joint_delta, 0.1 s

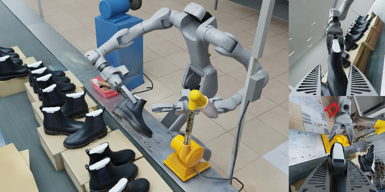R joints -4 -24 -67 -50 13 66 67, 495 112 306, -22 83 -52, 24 56 79, 55. L joints 121 23 -23 -127 15 -31 -21, 416 195 286, 84 -54 -5, -38 -51 -77, 87. Camera 1226 1317 1312, -46 -69 -56, -83 55 0

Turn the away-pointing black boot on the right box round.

R499500501499499500498461 L483498515520507488510501
